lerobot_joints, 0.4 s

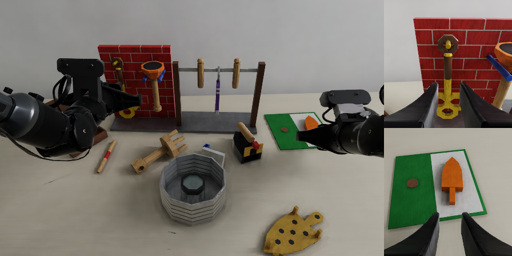R joints -1 117 -47 14 -23 -9, 459 -320 56, 76 -9 -65, -12 -99 0, 24. L joints -23 119 -59 -25 -47 14, 525 164 161, 98 -6 -19, -6 -100 -1, 23. Camera 5 -20 452, 78 1 -62, 0 -100 -2
{"right_j1.pos": -0.8, "right_j2.pos": 116.9, "right_j3.pos": -47.4, "right_j4.pos": 14.1, "right_j5.pos": -22.9, "right_j6.pos": -9.1, "right_grip.pos": 24, "left_j1.pos": -22.7, "left_j2.pos": 119.3, "left_j3.pos": -58.9, "left_j4.pos": -25.0, "left_j5.pos": -46.9, "left_j6.pos": 13.7, "left_grip.pos": 23}

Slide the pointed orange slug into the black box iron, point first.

{"right_j1.pos": -1.0, "right_j2.pos": 117.4, "right_j3.pos": -47.6, "right_j4.pos": 14.7, "right_j5.pos": -24.2, "right_j6.pos": -9.4, "right_grip.pos": 24, "left_j1.pos": -22.7, "left_j2.pos": 119.3, "left_j3.pos": -58.9, "left_j4.pos": -25.0, "left_j5.pos": -46.9, "left_j6.pos": 13.7, "left_grip.pos": 24}
